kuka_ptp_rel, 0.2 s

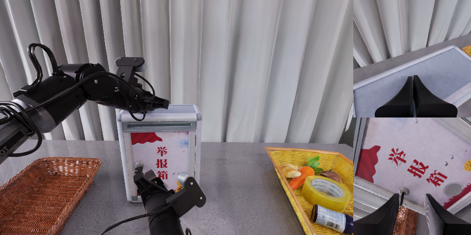R joints 58 114 -66 57 -55 22, 400 42 139, 97 24 -3, 9 -46 -88, 35. L joints -23 112 -127 -6 49 1, 504 51 296, 78 -41 -47, -45 -89 2, 0. Camera 20 -5 461, 92 -2 -38, -2 -100 0

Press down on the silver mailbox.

R: PTP_REL {A1 1.26, A2 1.56, A3 -2.54, A4 3.22, A5 -0.51, A6 2.24}
R: GRIP(33.9)
L: PTP_REL {A1 -0.02, A2 -0.55, A3 1.26, A4 0.11, A5 -1.07, A6 -0.19}
